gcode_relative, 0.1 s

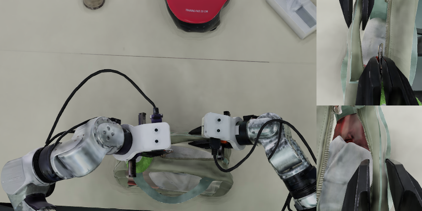R 281 -52 131, -1 81 -59, 100 2 0, 16. L 242 13 176, 6 -64 -76, -99 -10 1, 3. Camera 86 10 953, 30 2 -95, 7 -100 0

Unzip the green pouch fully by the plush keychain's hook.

T1 G91 G1 X0.0 Y-0.5 Z0.0 A0.0 B0.0 C0.0 S0.0
T2 G91 G1 X0.5 Y2.3 Z0.3 A-0.1 B-0.2 C0.0 S0.0
